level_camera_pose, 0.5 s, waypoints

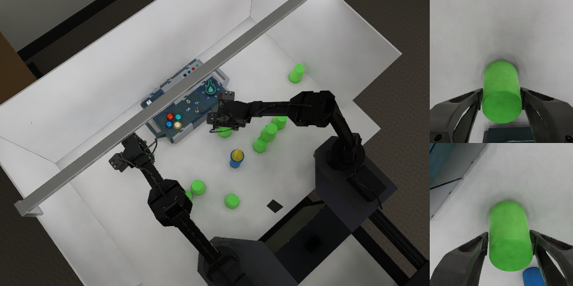R 41 1216 384, 0 100 0, 100 0 -9, 50. L -289 1213 272, -1 100 2, -64 -2 77, 50. Camera 1275, 0 97 25, 100 0 0
R510804346500600500600500491050 L428803318499600502436498577050

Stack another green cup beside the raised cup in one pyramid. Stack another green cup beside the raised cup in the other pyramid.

R512791346500600500599500489008 L429791317500600501436499577007
